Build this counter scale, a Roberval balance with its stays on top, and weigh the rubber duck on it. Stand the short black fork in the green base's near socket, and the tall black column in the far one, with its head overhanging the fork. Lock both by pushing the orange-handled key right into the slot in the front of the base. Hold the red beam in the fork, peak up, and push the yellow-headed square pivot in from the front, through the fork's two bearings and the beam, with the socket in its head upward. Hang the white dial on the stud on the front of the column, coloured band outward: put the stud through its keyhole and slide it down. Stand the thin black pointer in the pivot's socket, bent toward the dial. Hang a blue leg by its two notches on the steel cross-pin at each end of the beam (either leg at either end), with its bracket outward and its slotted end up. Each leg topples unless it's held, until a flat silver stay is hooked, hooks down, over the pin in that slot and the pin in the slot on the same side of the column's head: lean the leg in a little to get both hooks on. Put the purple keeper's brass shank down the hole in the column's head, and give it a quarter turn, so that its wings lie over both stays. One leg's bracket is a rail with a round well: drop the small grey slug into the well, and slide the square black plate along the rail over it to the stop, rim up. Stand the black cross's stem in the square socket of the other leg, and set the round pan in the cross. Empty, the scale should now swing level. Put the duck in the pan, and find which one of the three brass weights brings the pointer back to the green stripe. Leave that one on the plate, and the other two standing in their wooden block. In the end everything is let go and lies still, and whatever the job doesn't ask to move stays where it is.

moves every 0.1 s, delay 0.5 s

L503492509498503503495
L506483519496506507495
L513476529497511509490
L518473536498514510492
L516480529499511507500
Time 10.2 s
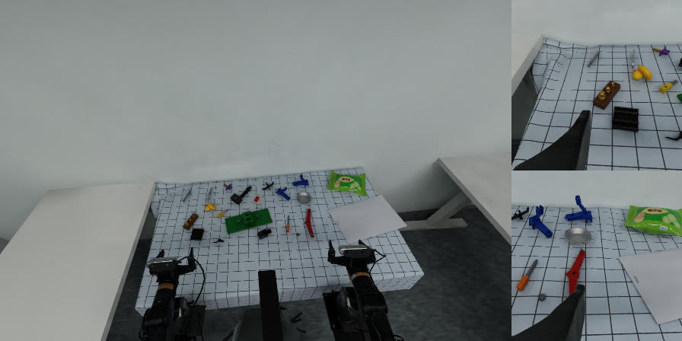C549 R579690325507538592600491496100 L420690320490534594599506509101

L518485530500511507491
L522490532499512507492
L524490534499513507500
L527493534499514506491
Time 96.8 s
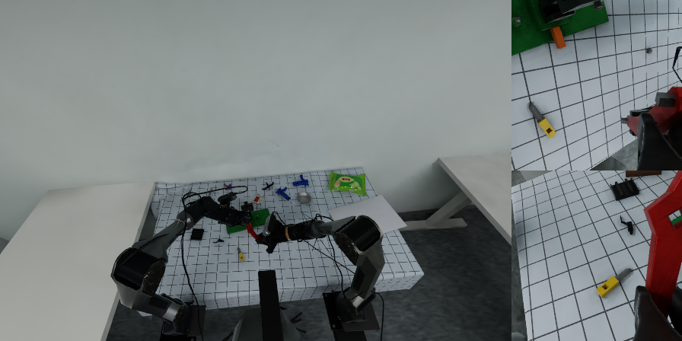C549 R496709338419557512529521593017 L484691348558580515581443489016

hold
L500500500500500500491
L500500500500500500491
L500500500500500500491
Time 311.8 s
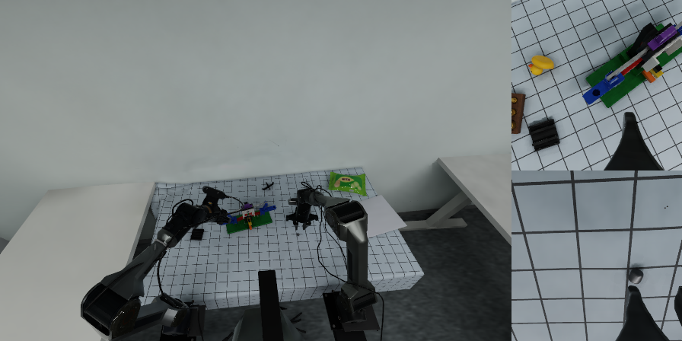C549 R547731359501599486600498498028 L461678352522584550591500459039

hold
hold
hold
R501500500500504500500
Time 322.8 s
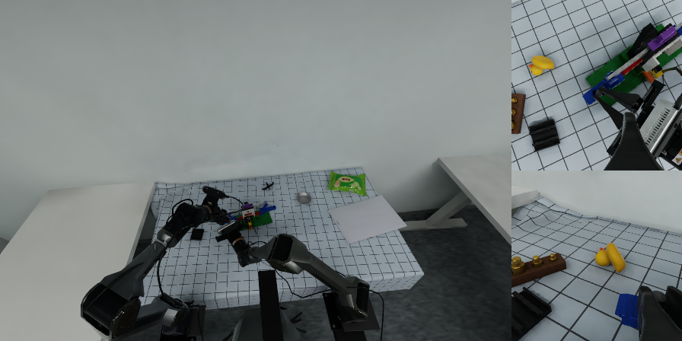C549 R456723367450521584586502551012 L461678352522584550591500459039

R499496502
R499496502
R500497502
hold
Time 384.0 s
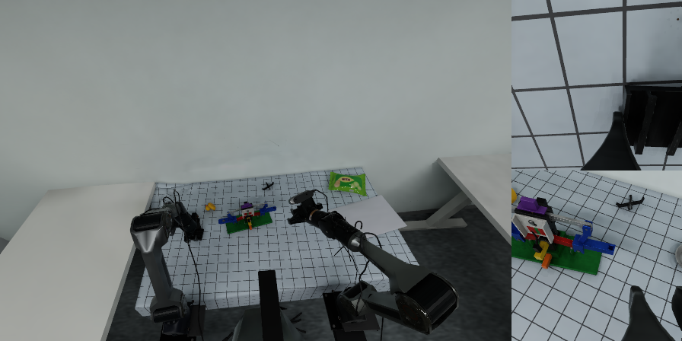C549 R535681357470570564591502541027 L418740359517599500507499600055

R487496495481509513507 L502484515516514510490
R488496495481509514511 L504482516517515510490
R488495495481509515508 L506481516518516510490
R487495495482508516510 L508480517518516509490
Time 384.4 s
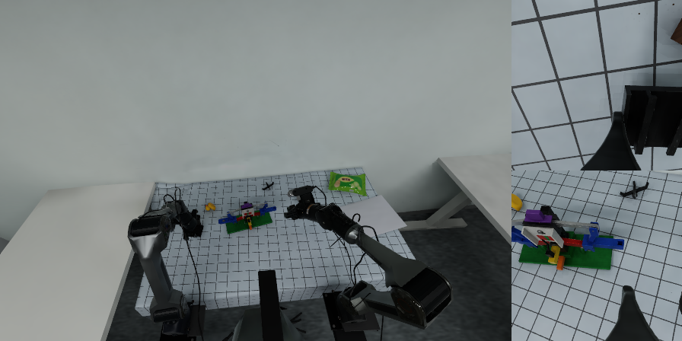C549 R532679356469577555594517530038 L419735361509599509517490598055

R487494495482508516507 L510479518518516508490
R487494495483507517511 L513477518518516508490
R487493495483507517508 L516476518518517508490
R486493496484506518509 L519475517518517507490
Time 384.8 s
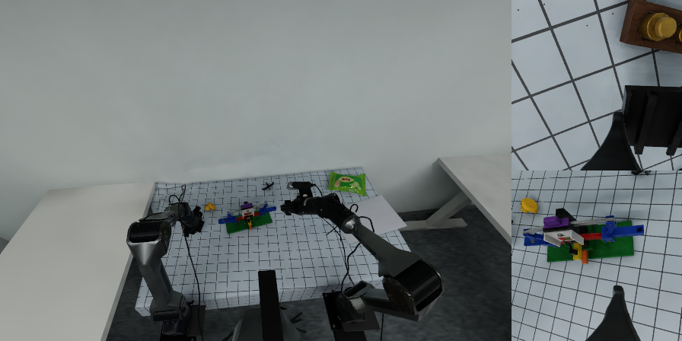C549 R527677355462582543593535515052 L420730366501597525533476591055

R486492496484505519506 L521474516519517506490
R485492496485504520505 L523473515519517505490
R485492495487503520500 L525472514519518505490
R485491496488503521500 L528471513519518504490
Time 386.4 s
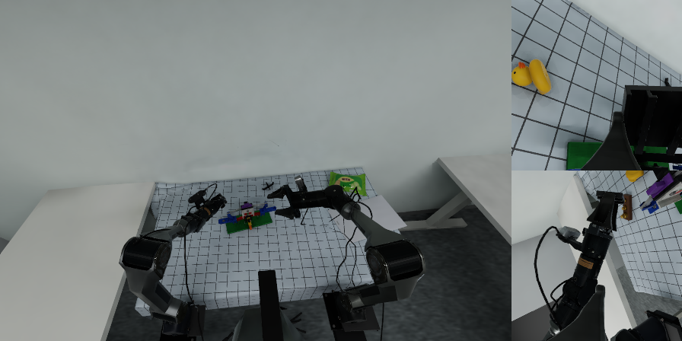C549 R511668353413546518537585462073 L453700381527555579582444511055

R499501497 L533476487513515499490
L528480488511513499490
L529479485512514498490
L532478482512515497490
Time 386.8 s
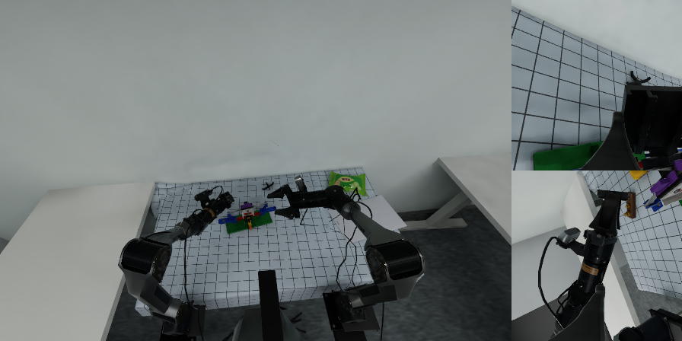C549 R511668353412545517537585462073 L462694380539545580582443493055

L528480483511513497490
L529479481511514497490
L531478478512516497490
L526481480510514497490
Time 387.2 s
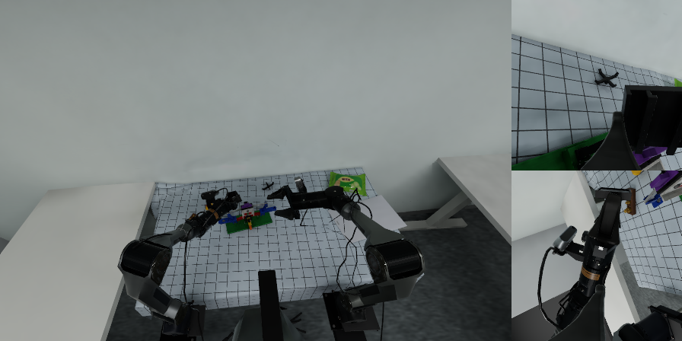C549 R511668352412545516536585462073 L471689377550537579579443476055

L527481478510514497490
L525483477509514496490
L525484477509514496490
L517487483507510497490
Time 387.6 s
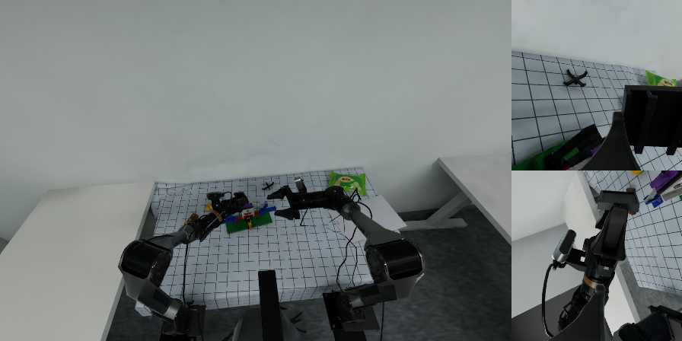C549 R511668352412545516536585462073 L482683372564526572571445457055

L514490485506508498490
L512493486505507498490
L512493485504507498490
L511494486504507498490
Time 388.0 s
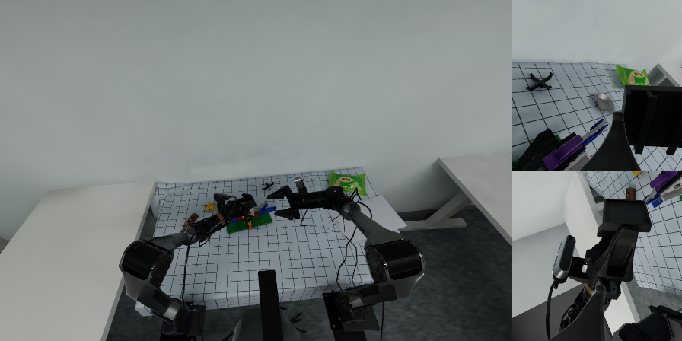C549 R511668352412545516536585462073 L489679367573518566563447444056

L510495488503506499490
L509495489503506499490
L508496490503506499490
L508495490503505498490
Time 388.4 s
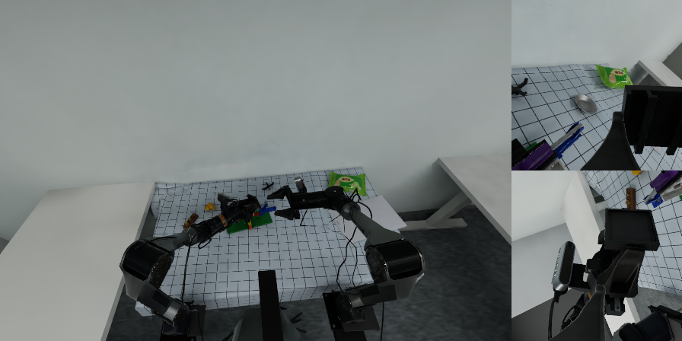C549 R511668352412545516536585462073 L493676363578514561558448437056

L507496491503505498490
L505497493502503499490
L503499496
L502500497
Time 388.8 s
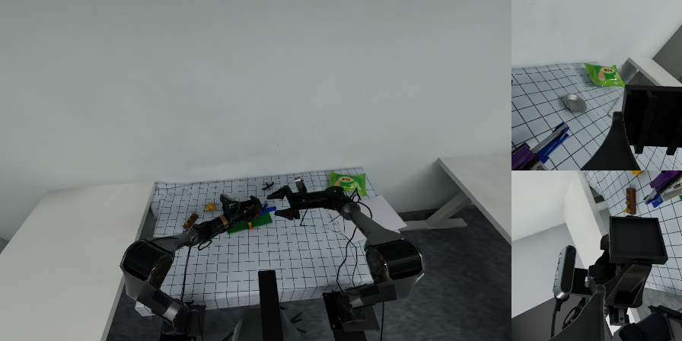C549 R511668352412545516536585462073 L496675360582511557554449433056

L501500497
L501500497
L501500497
L501500498
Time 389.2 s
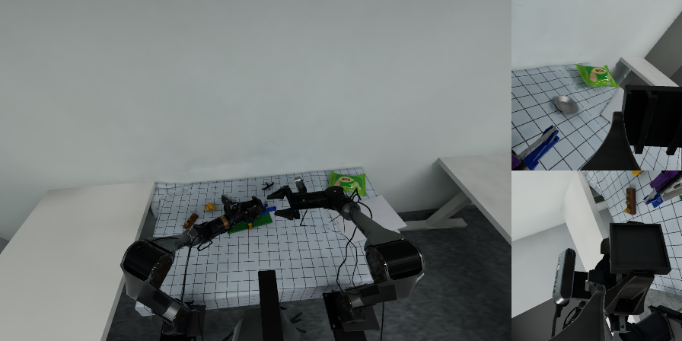C549 R511668352412545516536585462073 L497674359583510555552450431056

hold
hold
hold
hold
R493504502
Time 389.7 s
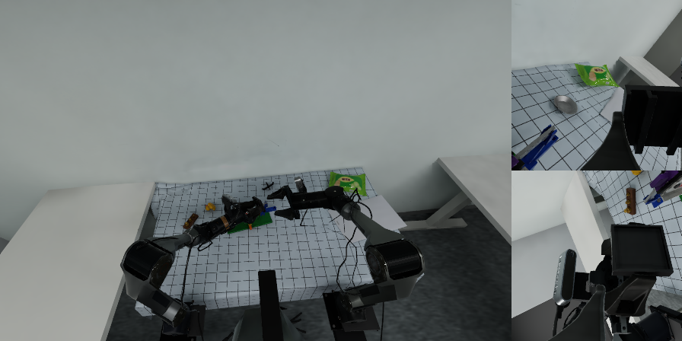C549 R511668352412545516536585462073 L498674359583509554551450430056

R487506504
R486508505
R488508507
R489507507
R490505507
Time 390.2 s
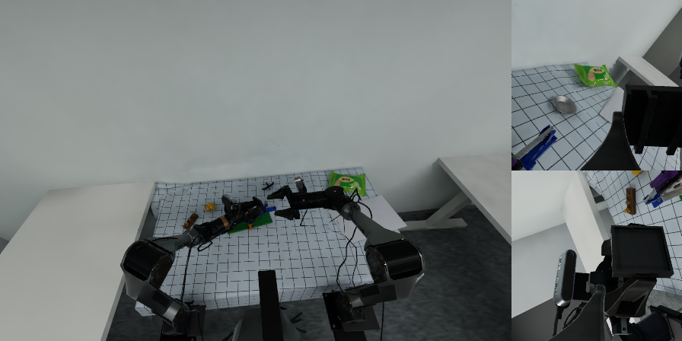C549 R510668352412545516536585462073 L498674359584509554551450430056

R492504507
R493504507
R492503507
R492502508
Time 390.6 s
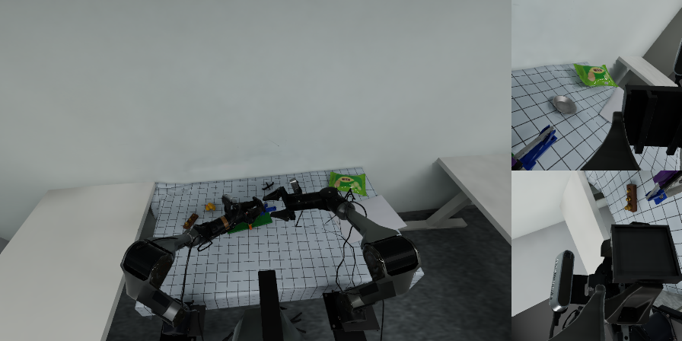C549 R505671352412544514536585461073 L498674359584509554551450430056

R494501507
R497500507502501500488
R499499506502501500488
R499499505502501500493
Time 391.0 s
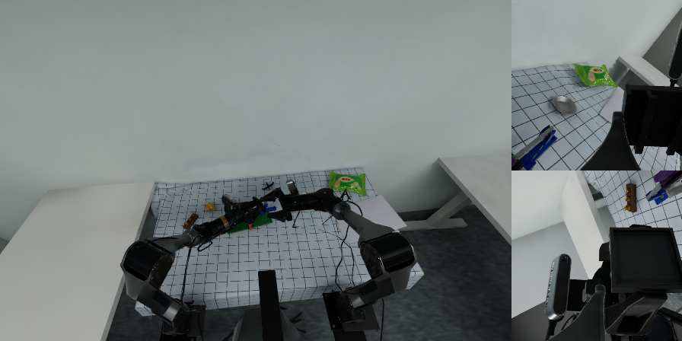C549 R503672352412545514537584461073 L498674359584509554551450430056

R500499505
R500499505
R500499504
R500499503501500499493
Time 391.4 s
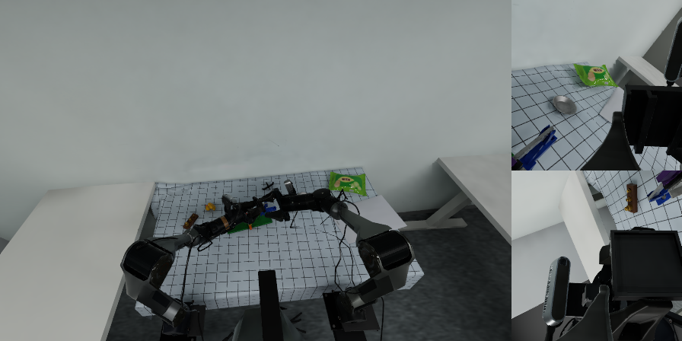C549 R502673353412544514536585461062 L498674359584509554551450430056

R500500502500500500493
hold
hold
hold
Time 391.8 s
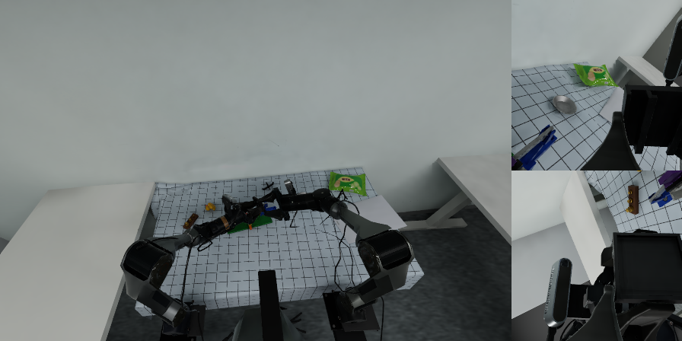C549 R502673354412544515536585462061 L498674359584509554551450430056

hold
R500500500500500500460
R500500499500500500460
R500500499500500500460
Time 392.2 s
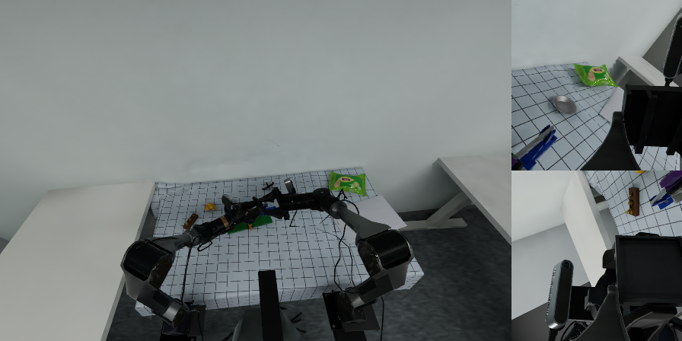C549 R501673354412544516536585462056 L498674359583509554551450430056

hold
hold
hold
hold
hold
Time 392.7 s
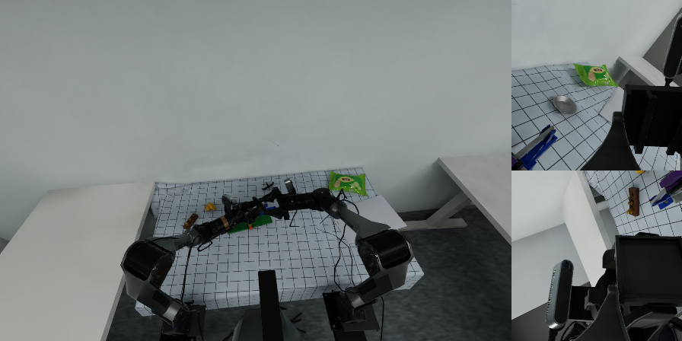C549 R501673354412544516536585462056 L498674359583509554551450430056

hold
L500500500500501500514
L500500500500500500514
L500500500500500500512
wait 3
L492499497
L486498494
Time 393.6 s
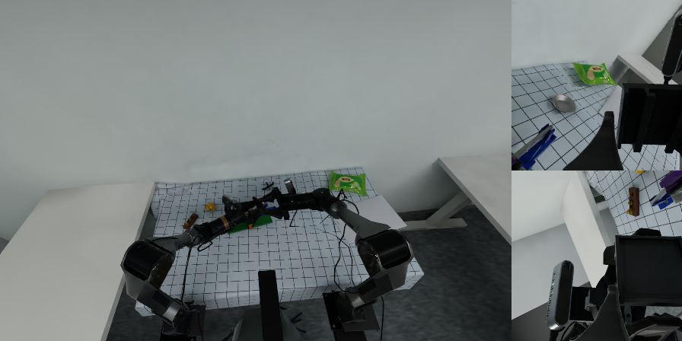C549 R501673354412544516536585462056 L498675358584509554551451429068

L483498491
L487497494
L490497494
L490497494
L490497494
L490497495
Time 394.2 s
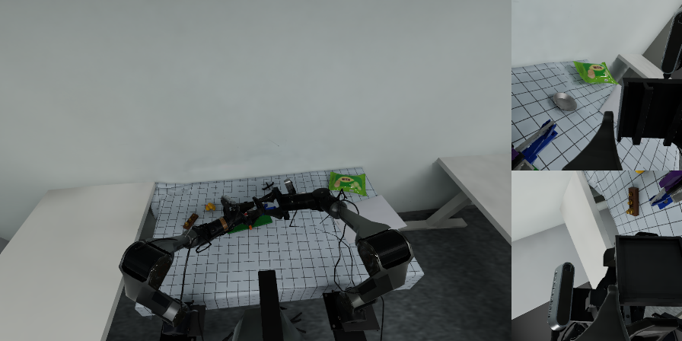C549 R502673354412544515536585462056 L495675356584510554551451430068

L490497495
L490497495
L492498495
L495498497
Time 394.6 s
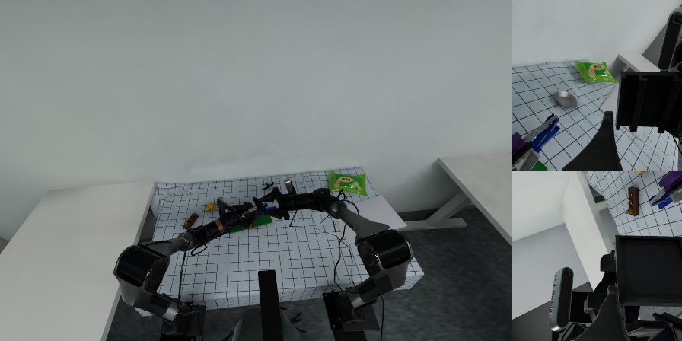C549 R502673354412544515536585462056 L492674354584510554551451429068

L496498498
L497498499
L498498499
L498498499
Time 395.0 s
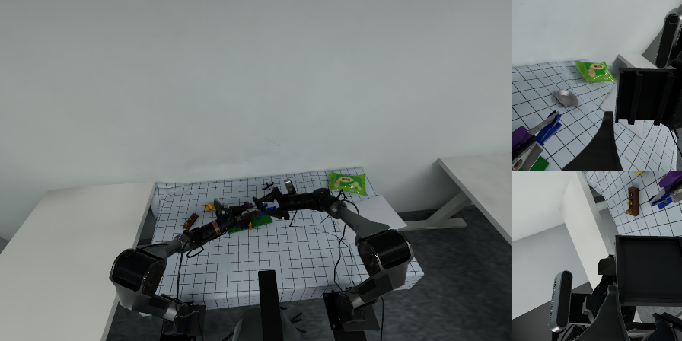C549 R502673354412544515536585462056 L490674353584510554551451429068

L498498499
L498499500
hold
hold
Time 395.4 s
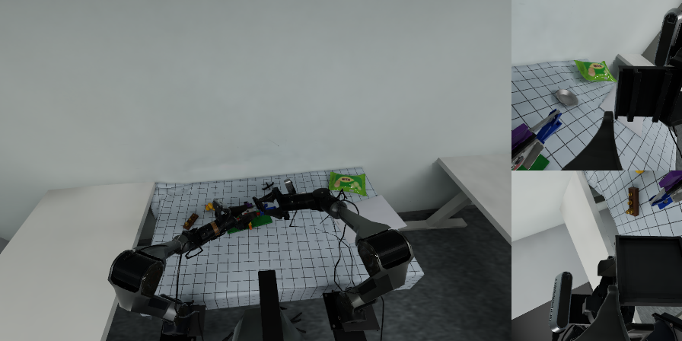C549 R502673354412544516536585462056 L490674353584509554551451429068

hold
hold
L494499505500496503500
L488498509500492506500
L481500515499487509500
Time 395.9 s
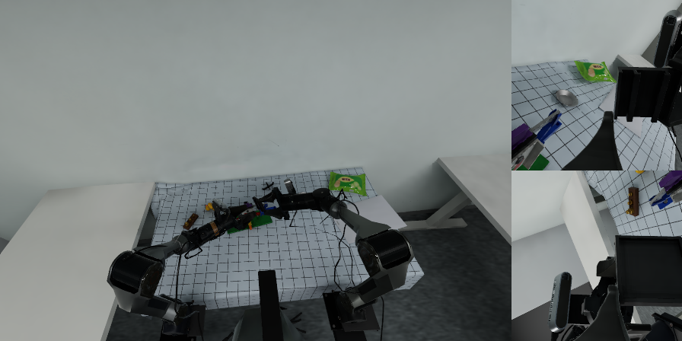C549 R502673354412544516536585462056 L489674353584509554551450429068

L476502521499483511500
L471503525497481512500
L469502527497480513500
L467500528496480513500
L466499528495479513500
R491500490500495497490 L466499526493479513500
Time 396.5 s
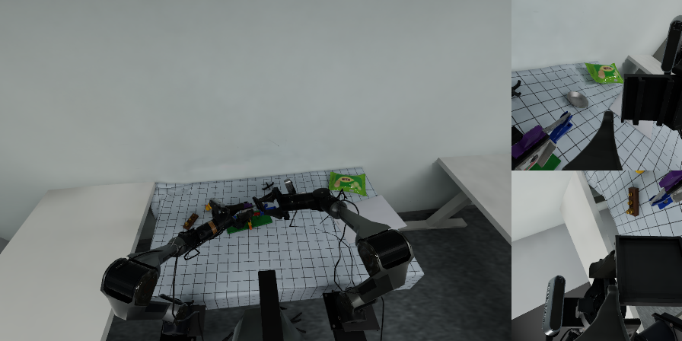C549 R502673354412544516536585462056 L485672355577515562561454435068

R482501480501491495490 L466500525491480512500
R474501471502487493490 L469500521490482511500
R472500467502485492490 L472501517489483509500
R479500475502488493490 L479500512492487506500
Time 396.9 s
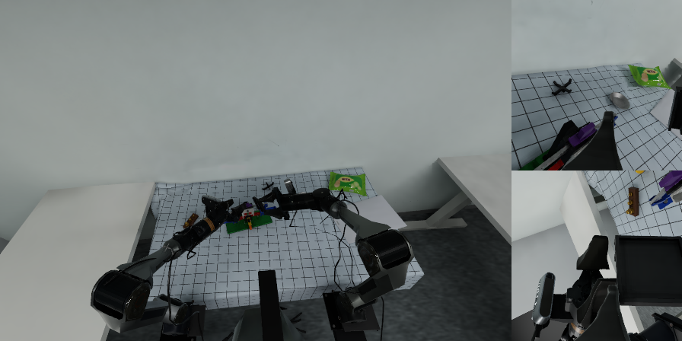C549 R502673354412544516536585462056 L474673363560527575579461452068

R481501474502488492490 L482501510491488505500
R480503471503487491490 L483500509490488505500
R482503474503488492490 L486500507490490505500
R482506473504488490490 L486503506487489506500
